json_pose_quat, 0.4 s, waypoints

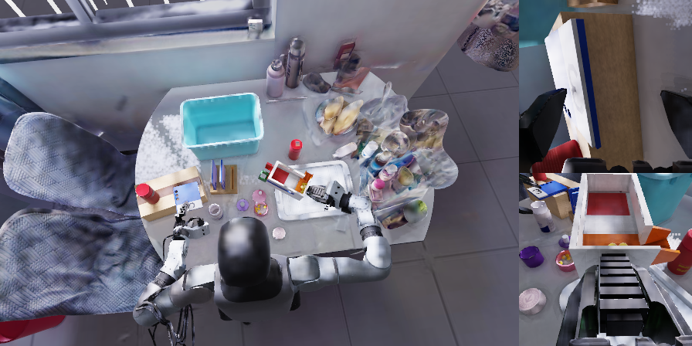R 261 -215 167, 48 81 -35, 86 -52 -1, 22. L 249 230 60, 84 -6 -54, -54 3 -84, 82. Camera -21 -20 1068, 37 -2 -93, -8 -100 -1
{"right": {"position": [0.261, -0.215, 0.167], "rotation": [0.286, -0.717, -0.400, -0.494], "gripper": 0.022}, "left": {"position": [0.249, 0.230, 0.060], "rotation": [0.325, -0.602, 0.638, -0.353], "gripper": 0.082}}

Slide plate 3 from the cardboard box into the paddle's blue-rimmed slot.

{"right": {"gripper": 0.000}, "left": {"position": [0.252, 0.240, 0.074], "rotation": [0.345, -0.495, 0.632, -0.486]}}
